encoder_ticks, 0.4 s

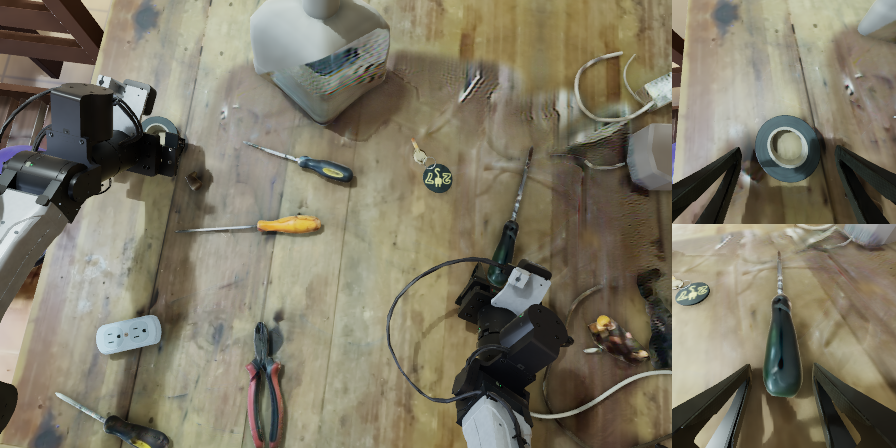R joints -27 125 64 22 -11 -7, 486 -447 14, 77 -19 -62, -26 -97 -2, 63. L joints -7 154 138 -38 0 0, 648 151 37, 58 -7 -81, -12 -99 0, 97. Camera 385 -163 744, 21 -1 -98, 11 -99 4
1739,3467,2781,2295,1928,1971,63,1969,3806,3618,1621,2050,2047,97

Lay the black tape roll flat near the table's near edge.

1738,3442,2794,2296,1917,1959,64,1968,3842,3642,1635,2049,2047,97
